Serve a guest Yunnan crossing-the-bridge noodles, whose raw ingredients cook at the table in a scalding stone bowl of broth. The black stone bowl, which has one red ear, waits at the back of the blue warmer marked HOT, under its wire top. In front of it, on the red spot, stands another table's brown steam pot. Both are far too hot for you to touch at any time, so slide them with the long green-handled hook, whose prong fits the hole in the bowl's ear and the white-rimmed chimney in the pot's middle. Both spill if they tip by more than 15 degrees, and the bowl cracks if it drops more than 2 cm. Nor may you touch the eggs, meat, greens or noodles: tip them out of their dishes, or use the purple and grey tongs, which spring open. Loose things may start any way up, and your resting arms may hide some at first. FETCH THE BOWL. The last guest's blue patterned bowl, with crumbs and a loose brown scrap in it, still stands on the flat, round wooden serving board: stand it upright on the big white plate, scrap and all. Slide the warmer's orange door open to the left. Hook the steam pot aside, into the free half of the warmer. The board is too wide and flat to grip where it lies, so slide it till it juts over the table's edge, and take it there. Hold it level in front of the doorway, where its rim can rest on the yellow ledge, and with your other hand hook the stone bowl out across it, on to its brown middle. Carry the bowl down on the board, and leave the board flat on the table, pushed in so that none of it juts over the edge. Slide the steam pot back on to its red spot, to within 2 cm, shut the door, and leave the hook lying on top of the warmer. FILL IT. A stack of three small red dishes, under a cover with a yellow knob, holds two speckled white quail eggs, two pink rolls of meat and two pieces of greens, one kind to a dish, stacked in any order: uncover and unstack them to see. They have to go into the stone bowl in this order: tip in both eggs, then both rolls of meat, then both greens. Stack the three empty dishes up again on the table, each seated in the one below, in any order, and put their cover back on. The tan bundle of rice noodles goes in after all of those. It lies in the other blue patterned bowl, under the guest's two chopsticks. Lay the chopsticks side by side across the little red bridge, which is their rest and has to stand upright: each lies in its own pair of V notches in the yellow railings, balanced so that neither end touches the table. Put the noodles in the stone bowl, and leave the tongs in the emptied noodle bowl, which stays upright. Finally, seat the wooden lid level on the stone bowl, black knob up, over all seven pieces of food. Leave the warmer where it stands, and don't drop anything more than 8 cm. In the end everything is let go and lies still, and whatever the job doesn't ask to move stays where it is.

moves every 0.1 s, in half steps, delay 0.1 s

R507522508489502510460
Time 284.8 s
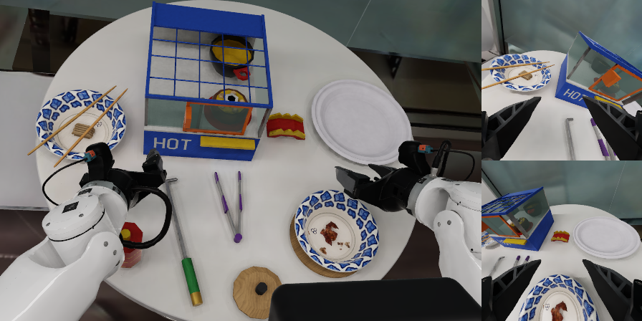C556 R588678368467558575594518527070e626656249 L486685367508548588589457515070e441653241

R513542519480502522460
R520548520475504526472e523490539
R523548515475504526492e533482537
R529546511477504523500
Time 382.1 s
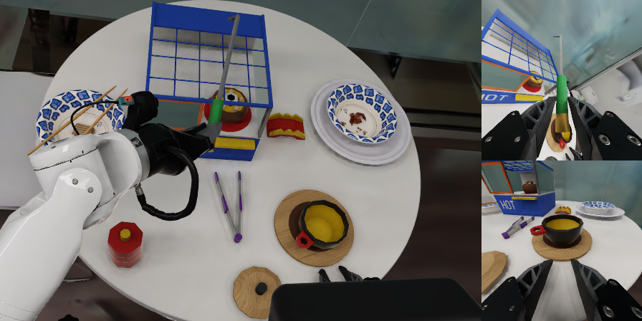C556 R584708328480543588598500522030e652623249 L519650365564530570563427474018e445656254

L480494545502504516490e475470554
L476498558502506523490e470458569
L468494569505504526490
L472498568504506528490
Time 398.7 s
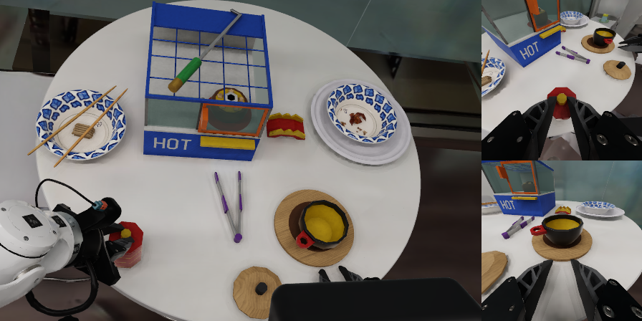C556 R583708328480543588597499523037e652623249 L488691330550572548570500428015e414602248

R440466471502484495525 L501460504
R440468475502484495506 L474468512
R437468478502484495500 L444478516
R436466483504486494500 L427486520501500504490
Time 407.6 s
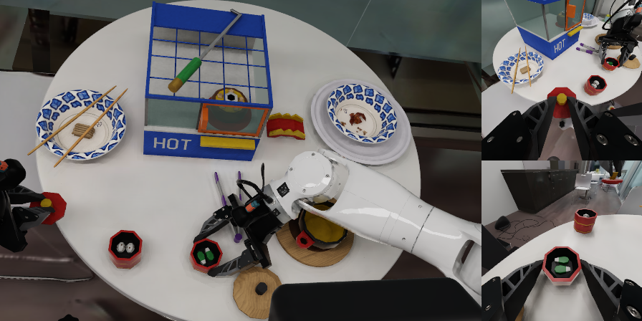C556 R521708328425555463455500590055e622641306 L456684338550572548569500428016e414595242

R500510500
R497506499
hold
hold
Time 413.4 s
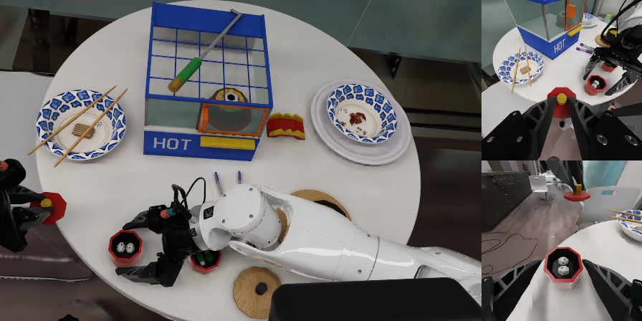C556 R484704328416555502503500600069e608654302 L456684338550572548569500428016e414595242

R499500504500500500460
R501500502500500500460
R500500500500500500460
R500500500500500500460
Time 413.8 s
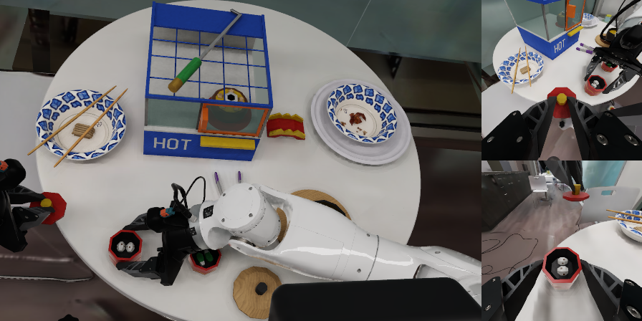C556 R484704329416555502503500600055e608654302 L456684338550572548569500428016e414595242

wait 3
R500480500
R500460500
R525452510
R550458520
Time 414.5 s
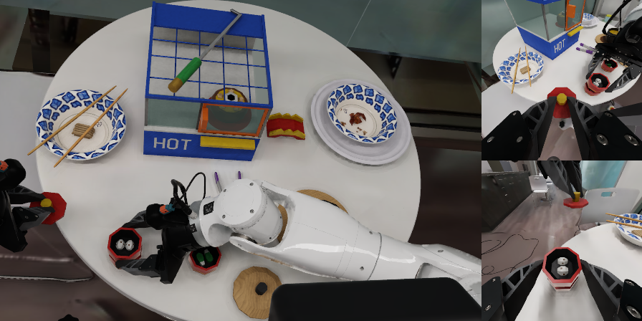C556 R484699329416555502503500600055e609653302 L456684338550572548569500428016e414595242

R563464528
R538474518500498500490
R541486519504494499490
R555486522507490495490
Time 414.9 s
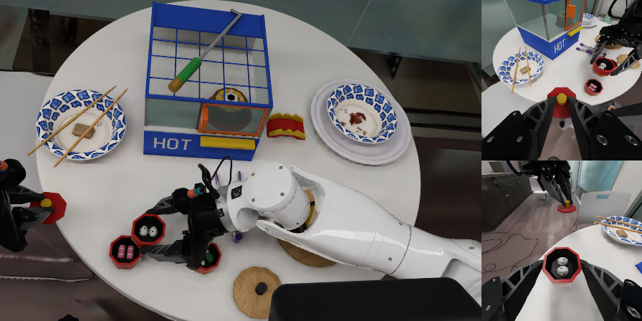C556 R494693333416555501501500600055e617648303 L456684338550572548569500428016e414595242

R570488534510490492490
R545488524508492497490
R548492525508492497490e529464511
R559492527509488495490e534458511
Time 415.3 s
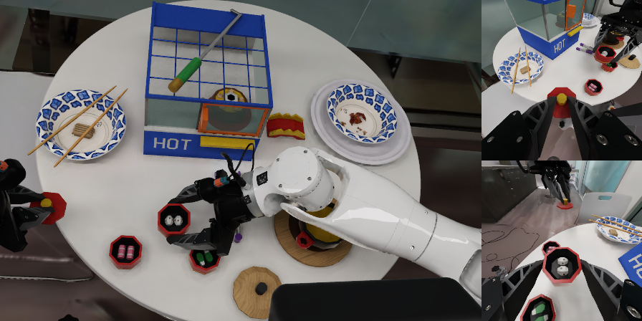C556 R505690337418557498494494600055e624641304 L456684338550572548569500428016e414595242

R571494538510490492490
R547496523507492495490
R549496525505494496490
R559496527506490493490
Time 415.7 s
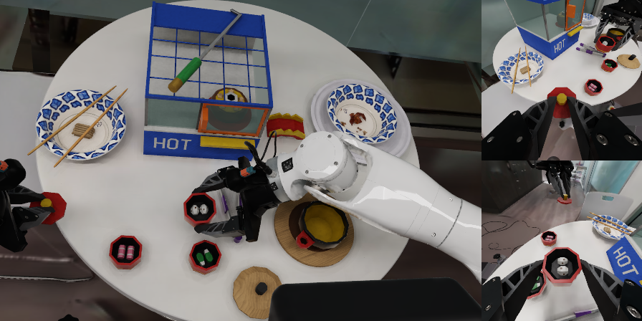C556 R515689343420560495486489598055e629635306 L456684338550572548569500428016e414595242

R571496538508492493490
R548496525505494496490
R550498526505494496490
R560494529507492495490
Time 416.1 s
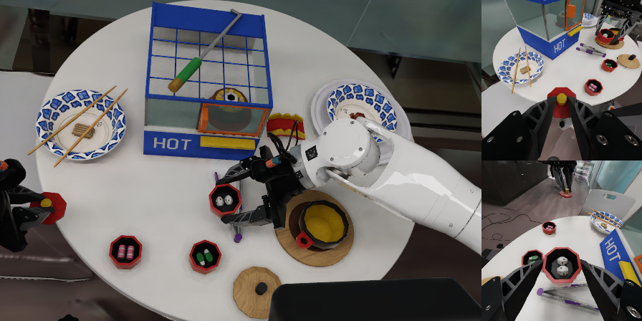C556 R526688348422563493479486597055e633630305 L456684338550572548569500428016e414595242

R571496538509494495490
R548496525505494496490
R549498525505494496490
R559496527507490495490
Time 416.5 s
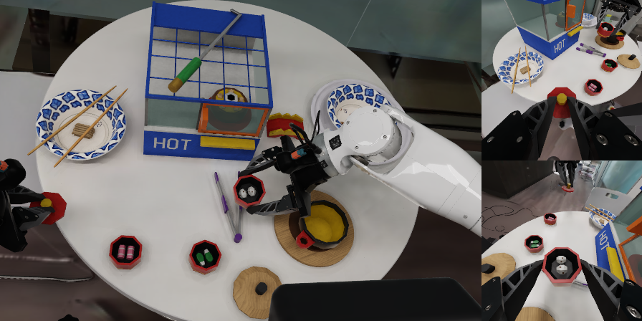C556 R537687353425565491473482595055e636626305 L456684338550572548569500428016e414595242

R573498535508492493490
R550496526507494495490
R551498522507494495490
R561498522509490495490
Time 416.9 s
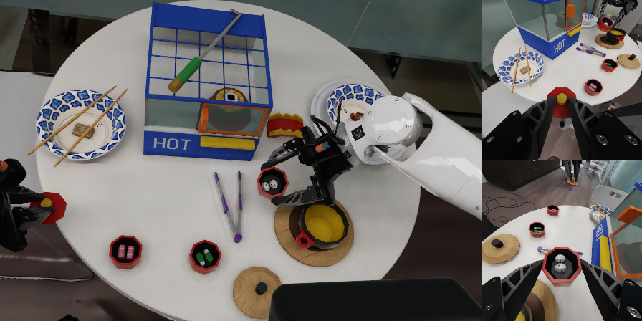C556 R549687358427568489466478592055e638623304 L456684338550572548569500428016e414595242

R575498530511488494490
R553498523507492495490
R552500519505496496490
R563502515508492497490
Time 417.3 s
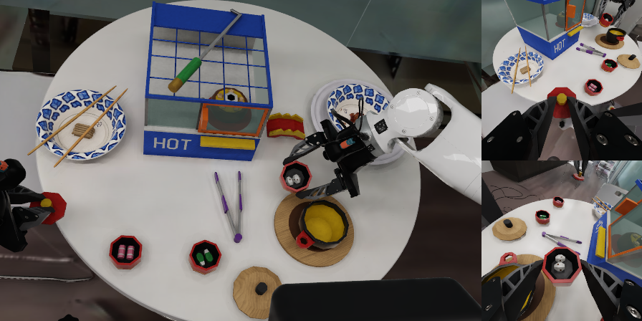C556 R560687362430571488458474587055e639621304 L456684338550572548569500428016e414595242

R578504521507494495490
R554502514503496497490e508482499
R550508503504498499490e514482491
R563518492506496498490
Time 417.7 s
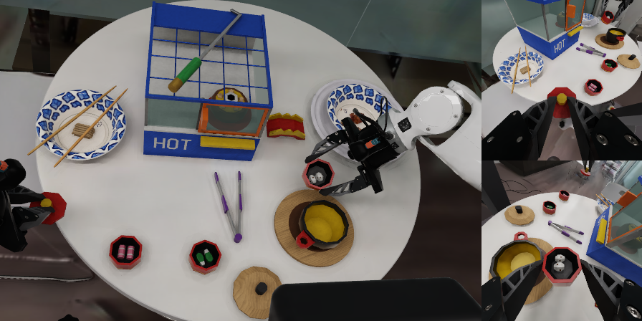C556 R572688365432572487454471584055e641619303 L456684338550572548569500428016e414595242

R574524488505496496490
R548516491
R518504491515502495490
R500496489531500491490
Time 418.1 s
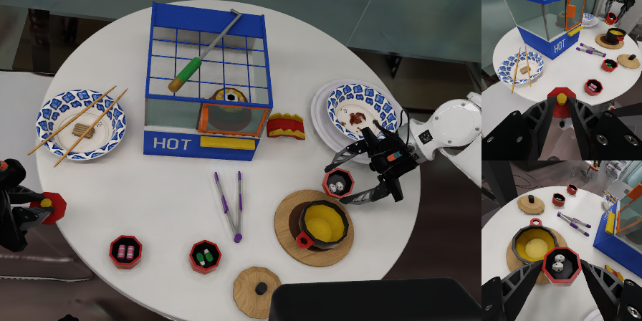C556 R583691364434575490451468581055e644616298 L456684338550572548569500428016e414595242

R497492480534498490490
R495490481535498491490
R497492480535498491490
R497494480534500490490
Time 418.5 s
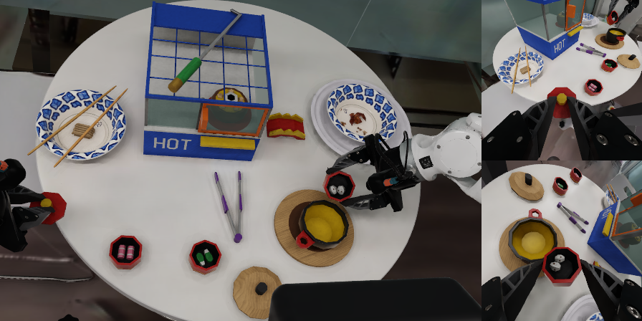C556 R582690362440579511448451571056e651610288 L456684338550572548569500428016e414595242

R494496479534500490490
R494496479534498490490
R497498480533498490490
R496498482533498490490
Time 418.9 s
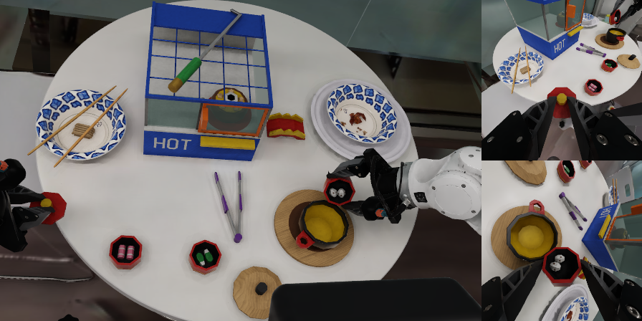C556 R582689360446578532444438555056e655604280 L456684338550572548569500428016e414595242

R496500484533500490490
R496500482533500492490
R496502482533500490490
R496502482533500490490
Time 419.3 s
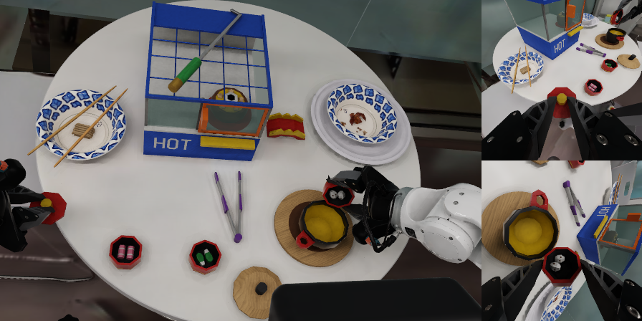C556 R581688358452570552439430538056e656601275 L456684338550572548569500428016e414595242

R496500482533498492490
R498502484533500490490
R498504484533500490490
R492502484533498492490
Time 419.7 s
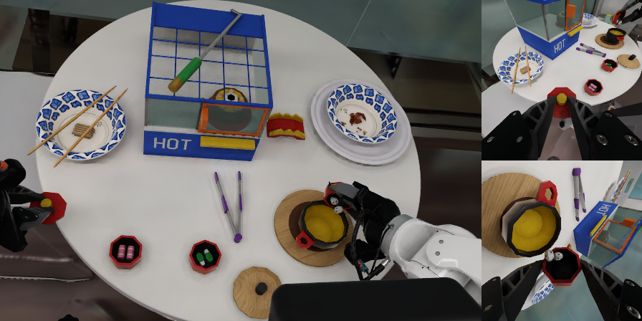C556 R582688357457557569433428518056e656602275 L456684338550572548569500428016e414595242

R495504485533500490490
R495504487533500490490
R498504488533500490490
R500504487533500490490
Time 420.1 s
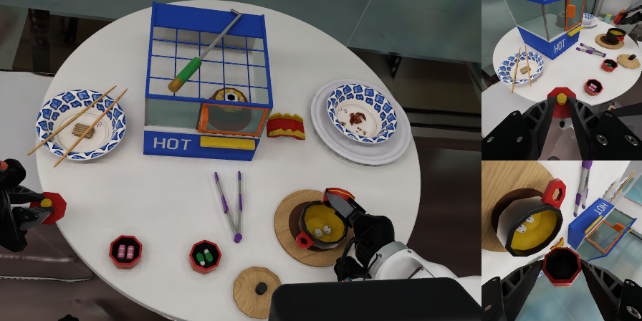C556 R580687355460540582428430499056e655608277 L456684338550572548569500428016e414595242

R499506492517500494490
R501508496
hold
hold
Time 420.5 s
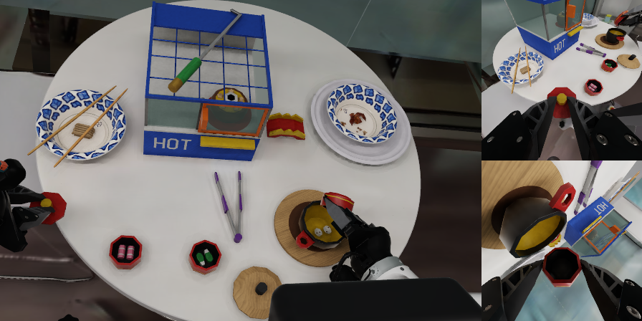C556 R580687353461532586426433491056e654612278 L456684338550572548569500428016e414595242

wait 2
R501500504487500505490
R502498506473500508490
R502486510471500508490
R502486510472500510490
R502486510472502510490
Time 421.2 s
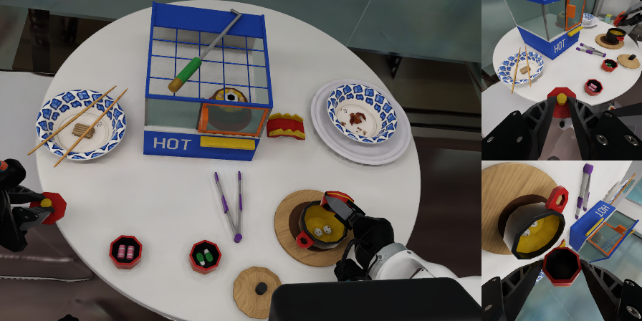C556 R580688354459547578429429505056e655606276 L456684338550572548569500428016e414595242

R502486510471500508490
R498484518472504510490
R498482529471510515490
R482482528470512517490
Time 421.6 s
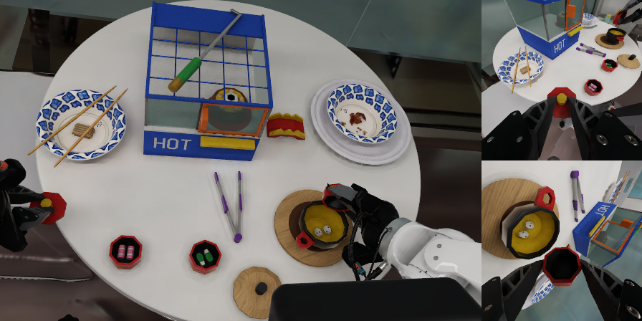C556 R580687356456560567436427524056e656602275 L456684338550572548569500428016e414595242

R478484527469512515490
R459488521470510517490
R453492522472512517490
R444496516471510519490
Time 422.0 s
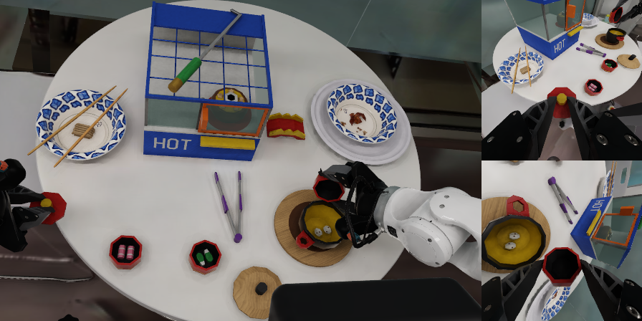C556 R575685360454570555448429547055e655605279 L456684338550572548569500428016e414595242

R441496513472508521490
R438498510472508523490
R433500508472510523490
R430504506474510522490
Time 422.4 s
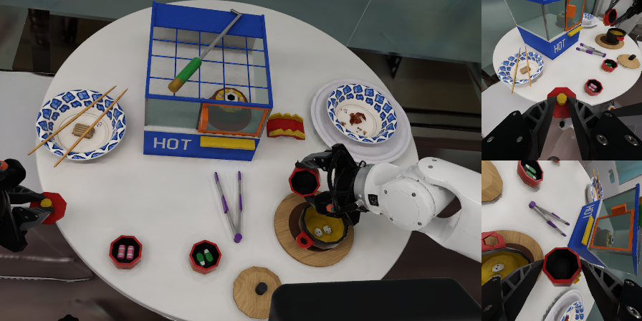C556 R562686362447573543463434566055e651612287 L456684338550572548569500428016e414595242

R427504505475508520490
R450504503483506513490
R448502502486506514490
R436506500478506516490
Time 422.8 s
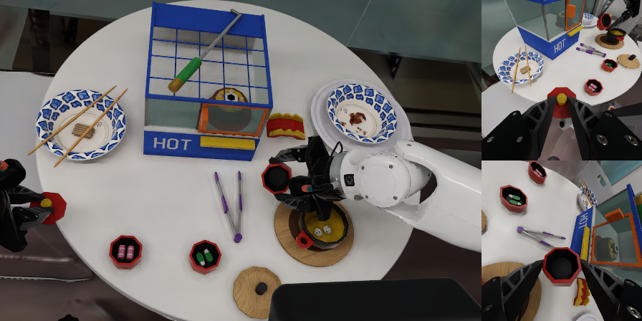C556 R549687362440572534475442577055e646619295 L456684338550572548569500428016e414595242

R437506497480504516490
R441506500482506515490
R434510499478508516490
R442508498482506515490
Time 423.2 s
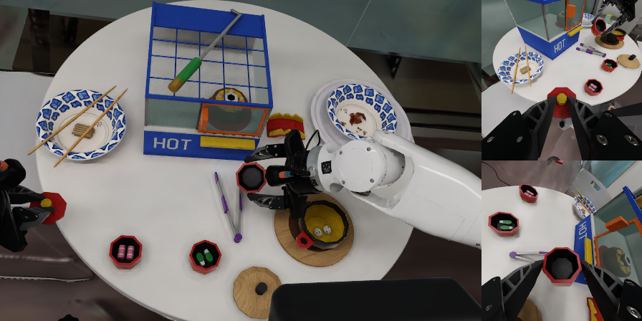C556 R536688362433569526485452586055e639625301 L456684338550572548569500428016e414595242

R442510498480508516490
R435514498475510520490
R452510498482506515490
R458510501481506513490
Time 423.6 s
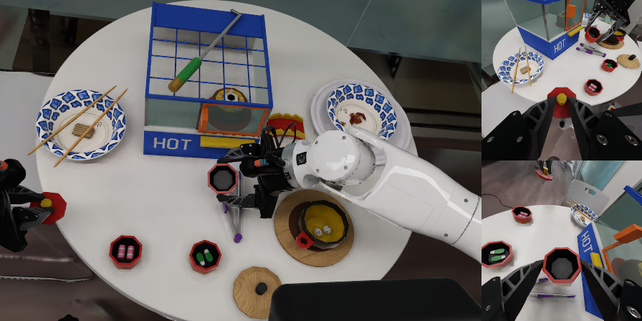C556 R524691361426564520494465593055e632633305 L456684338550572548569500428016e414595242

R444512499473508520490
R433524492472510521490
R438532495474510516490
R451524494481506513490
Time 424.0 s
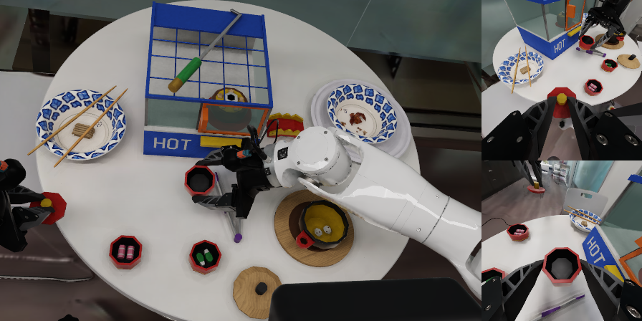C556 R513695360419557514504482598055e624639307 L456684338550572548569500428016e414595242

R466528495483508511490
R475534496483508511490
R479534495484506510490
R483528495488506507490
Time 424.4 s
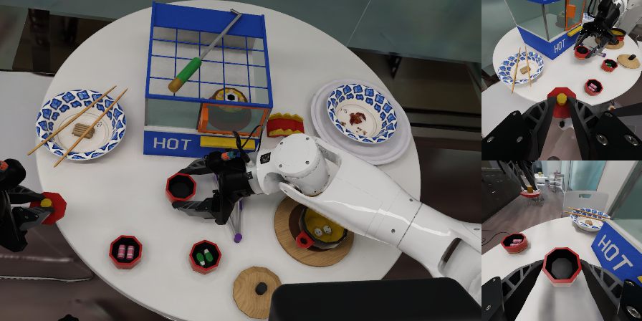C556 R505701359415552511509495599055e617644307 L456684338550572548569500428016e414595242

R489516498492504503490
R496512499e494498507
R499514503
R503518501
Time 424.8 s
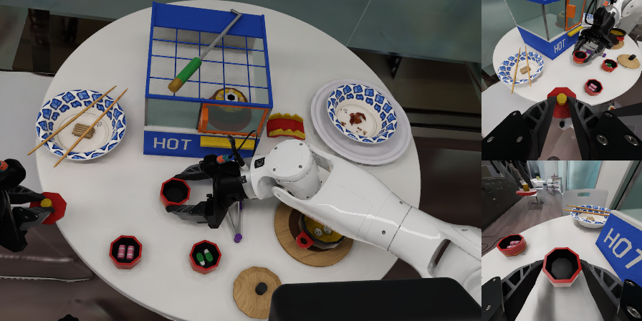C556 R504705358414551510512500599055e615646307 L456684338550572548569500428016e414595242

R500514500
R497512499
R497512499
R500512500
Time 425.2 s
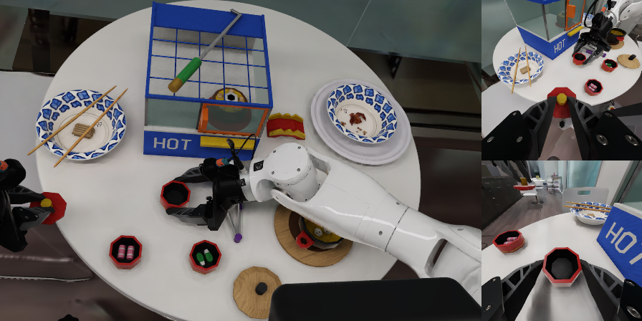C556 R504708358415551510512500599055e614646307 L456684338550572548569500428016e414595242

R500510500
R499506498
hold
hold
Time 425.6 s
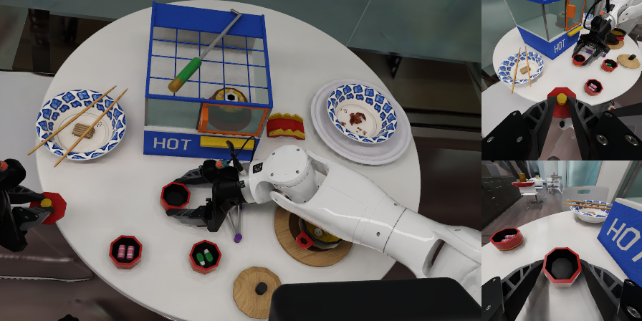C556 R504709359415551510512500599055e613647307 L456684338550572548569500428016e414595242

hold
R499500498500500500515
R499500498500500500515
R499500498500500500513
hold
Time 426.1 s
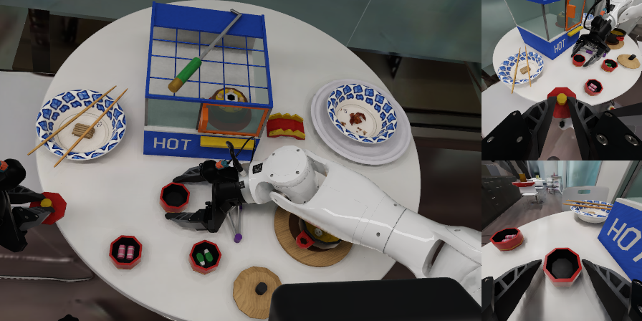C556 R504709358415551510512500599069e614647307 L456684338550572548569500428016e414595242

hold
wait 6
R523478498
R545454496
R525452474500496500500
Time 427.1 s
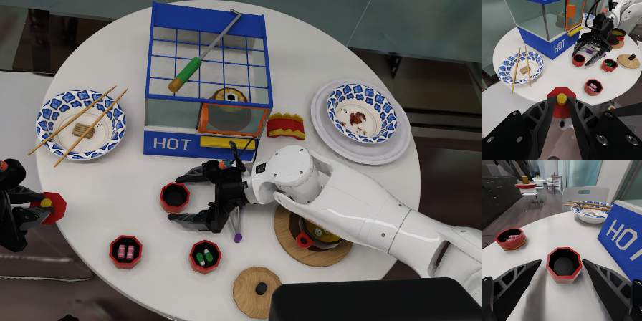C556 R507707358415551510512500599069e616646306 L456684338550572548569500428016e414595242

R490462448499492498500
R478474451500494500500
R476484453500496500500
R471488445499496498500
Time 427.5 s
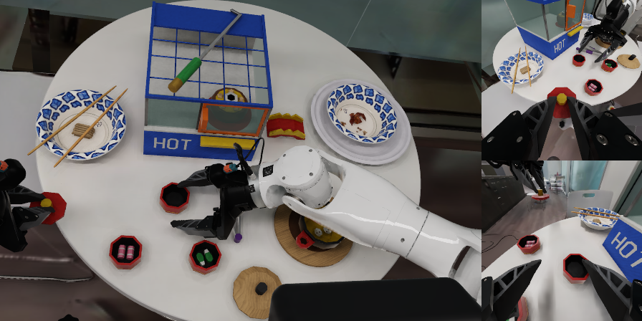C556 R506700350415552507509500600069e621644304 L456684338550572548569500428016e414595242

R471488449
R467492450500494500500
R467496450
R467494450500496500500
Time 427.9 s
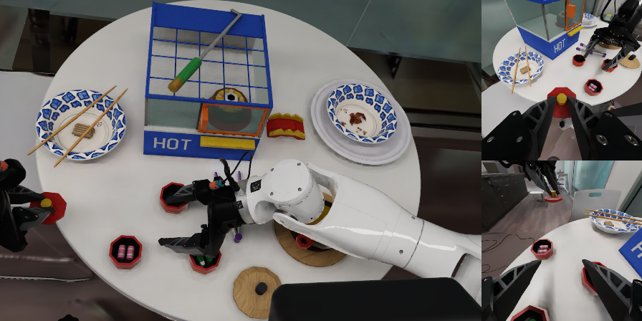C556 R500699340416553505506500600069e621645303 L456684338550572548569500428016e414595242

R480496469e495500504
R487504477498496501500e494498507
R491512480
R491514480499496498500
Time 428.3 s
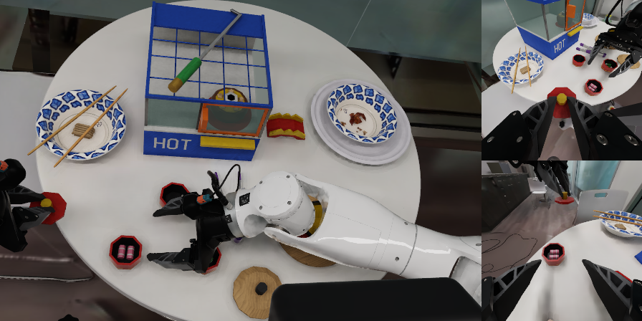C556 R497699333416554503504500600069e619646303 L456684338550572548569500428016e414595242

R490512484
R492510490
R495508491
R495508491
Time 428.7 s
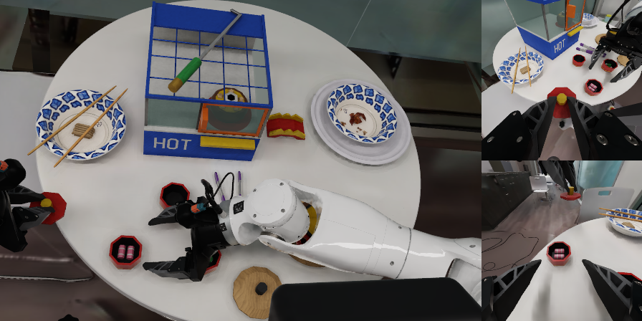C556 R495701330416555502503500600069e618647303 L456684338550572548569500428016e414595242

R494506489500498500500
R494506489
R495506493
R497504497
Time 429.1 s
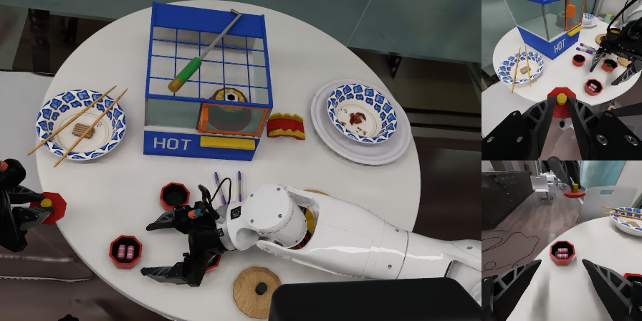C556 R494703328416555501502500600069e618648303 L456684338550572548569500428016e414595242

hold
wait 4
R486506503
R474514505
R469516503
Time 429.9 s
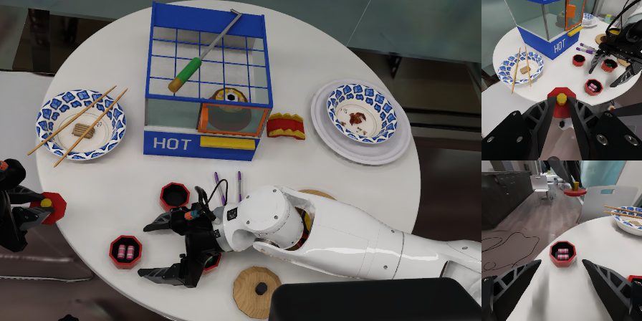C556 R492704328416555501502500600069e616649303 L456684338550572548569500428016e414595242

R475516503
R479514501
R488508502
R490506502
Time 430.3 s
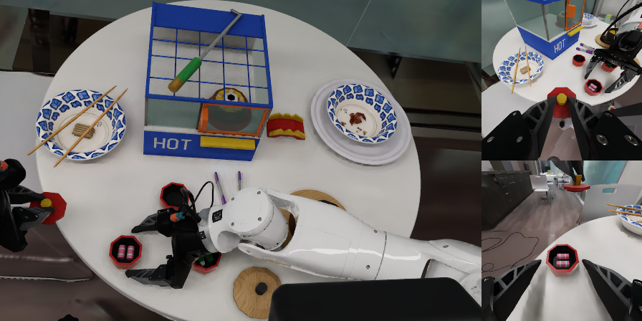C556 R488707328416555501502500600069e611651304 L456684338550572548569500428016e414595242

R490506502
R489506500
R490506502
R490506502
